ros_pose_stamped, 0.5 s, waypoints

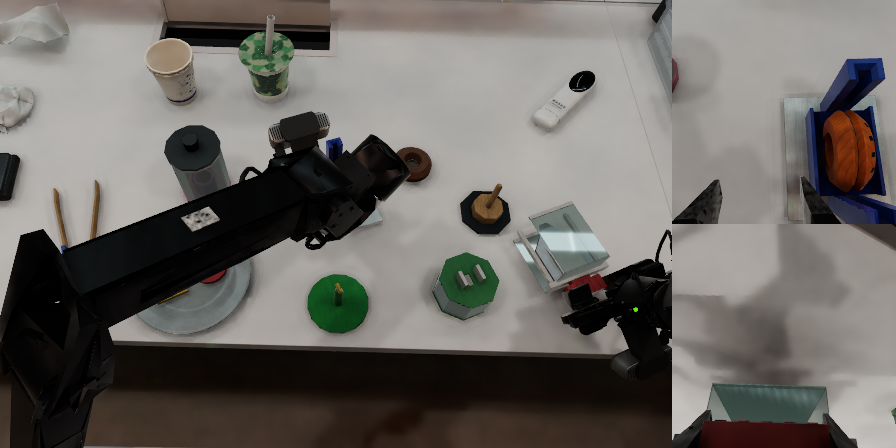R 277 -365 45, 44 18 -88, -38 93 0, 54. L 393 26 111, 62 20 -76, 32 -95 1, 40. Camera 8 -6 737, 47 -1 -88, 1 -100 2
right_pose: {position: {x: 0.2772, y: -0.3649, z: 0.0448}, orientation: {x: -0.187, y: 0.951, z: 0.048, w: 0.243}}
right_gripper: {position: 0.0538}
left_pose: {position: {x: 0.3927, y: 0.0263, z: 0.1110}, orientation: {x: -0.924, y: -0.156, z: -0.345, w: 0.052}}
left_gripper: {position: 0.0399}

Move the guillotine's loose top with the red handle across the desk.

right_pose: {position: {x: 0.2987, y: -0.3553, z: 0.1377}, orientation: {x: -0.355, y: 0.907, z: -0.062, w: 0.220}}
right_gripper: {position: 0.0404}
left_pose: {position: {x: 0.3925, y: 0.0261, z: 0.1111}, orientation: {x: -0.924, y: -0.156, z: -0.345, w: 0.052}}
left_gripper: {position: 0.0398}
